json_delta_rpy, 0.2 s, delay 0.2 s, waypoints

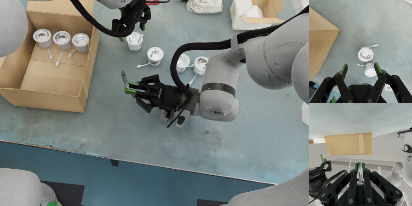R 379 61 129, 13 99 -5, -99 13 1, 15. L 622 89 101, 0 1 -100, 68 -74 0, 86. Camera 0 0 850, 42 -3 -91, 10 -99 8

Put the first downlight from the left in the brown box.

{"right": {"position": {"x": -0.1, "y": 0.0, "z": 0.0}, "rotation": {"roll": -0.4, "pitch": -0.1, "yaw": 0.1}, "grip": 0.00}, "left": {"position": {"x": 19.4, "y": -8.1, "z": -9.6}, "rotation": {"roll": -0.4, "pitch": 0.6, "yaw": 1.5}}}
